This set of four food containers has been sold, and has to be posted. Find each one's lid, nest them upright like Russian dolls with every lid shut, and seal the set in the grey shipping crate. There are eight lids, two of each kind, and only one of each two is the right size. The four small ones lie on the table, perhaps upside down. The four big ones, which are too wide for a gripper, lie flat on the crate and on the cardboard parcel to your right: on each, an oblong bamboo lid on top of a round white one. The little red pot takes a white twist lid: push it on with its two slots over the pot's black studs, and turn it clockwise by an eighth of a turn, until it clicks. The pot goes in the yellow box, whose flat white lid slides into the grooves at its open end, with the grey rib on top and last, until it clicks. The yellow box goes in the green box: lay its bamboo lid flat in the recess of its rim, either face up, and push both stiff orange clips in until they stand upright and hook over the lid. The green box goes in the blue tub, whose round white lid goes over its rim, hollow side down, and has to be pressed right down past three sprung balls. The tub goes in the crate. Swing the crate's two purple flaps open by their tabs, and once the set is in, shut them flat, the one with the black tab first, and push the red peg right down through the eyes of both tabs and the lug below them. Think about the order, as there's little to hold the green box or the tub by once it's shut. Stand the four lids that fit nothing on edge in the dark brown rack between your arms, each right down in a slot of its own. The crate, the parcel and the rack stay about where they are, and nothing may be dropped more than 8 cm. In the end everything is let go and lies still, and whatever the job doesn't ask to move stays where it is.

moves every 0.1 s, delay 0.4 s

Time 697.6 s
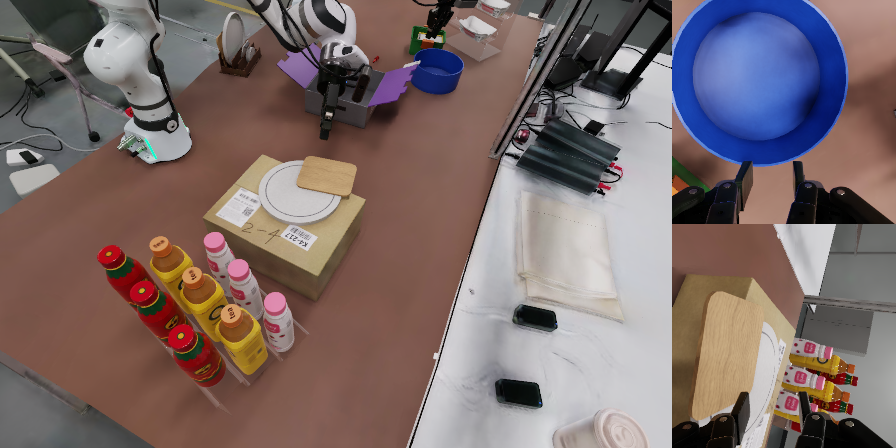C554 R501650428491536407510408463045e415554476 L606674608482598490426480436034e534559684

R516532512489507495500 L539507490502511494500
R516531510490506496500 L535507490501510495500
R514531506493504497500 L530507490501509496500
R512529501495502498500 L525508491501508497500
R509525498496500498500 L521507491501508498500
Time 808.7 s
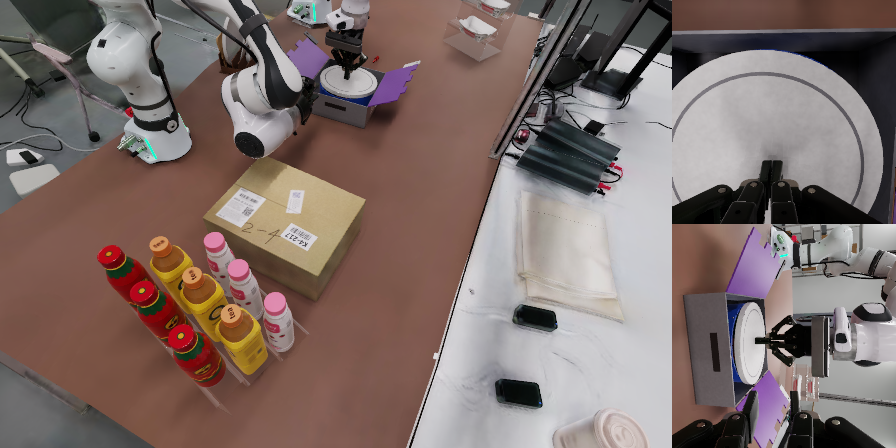C554 R493653480534520592508402519030e403550464 L521685548497600499407498537000e514566657

R501502499 L501505493
R501502500 L501505493
R501502500 L502505494502499498499
R501502500 L503505495502499498499
R501502500 L504505496502499498499
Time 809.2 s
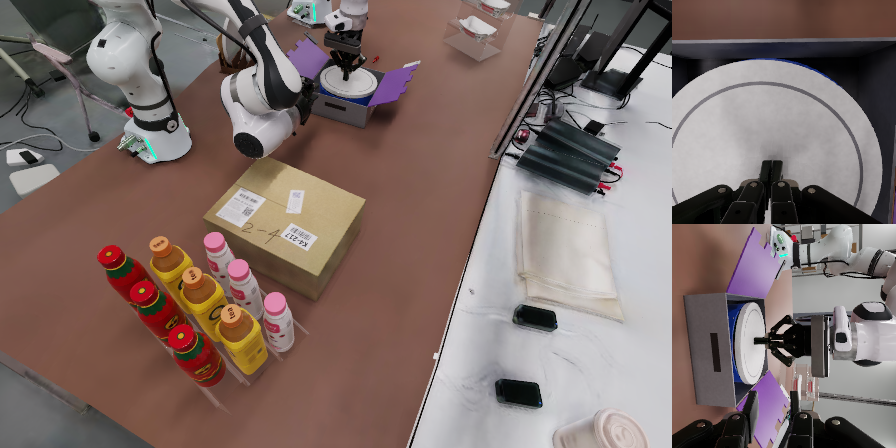C554 R493653480535520592508402518030e403550464 L520686547498600498407498537000e514567656

L504505498502499498499
L504505499502499498499
L504505499502499498499
L503505499502499498499
L502505499
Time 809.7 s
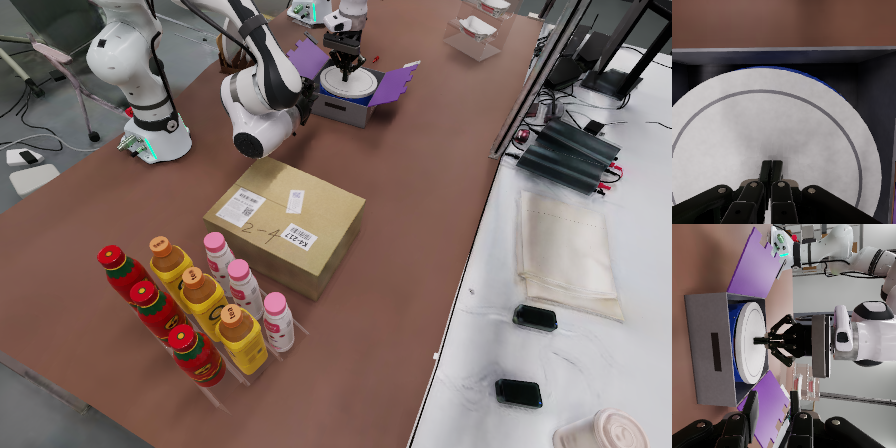C554 R493653480535520592508402519030e403550464 L519685546498600498407499537000e514568655

L501505500
L501505500
L501505500
L501505501
L501505501
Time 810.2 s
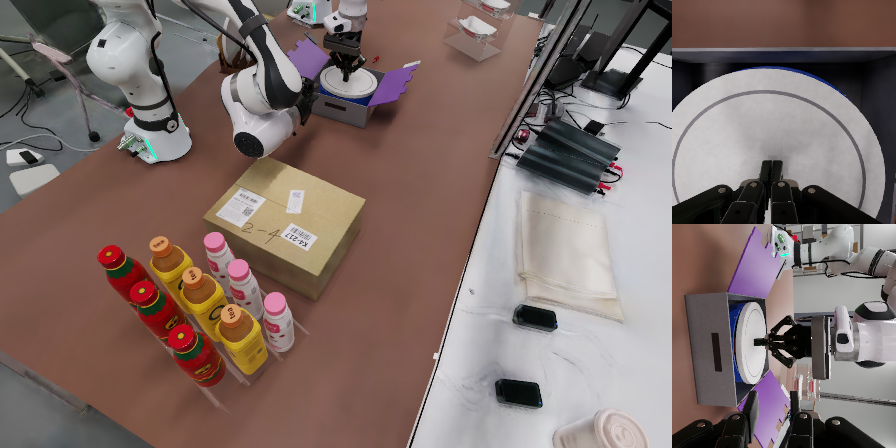C554 R493654480535521592508402519030e403550464 L520685545499600499407500536000e514568655

L501505501
L501505501
L500505501
L500505501
L502496504500500500514
L503488507500500500506
L506484514495500502517
L508481521490500504506
L509482529483501507524
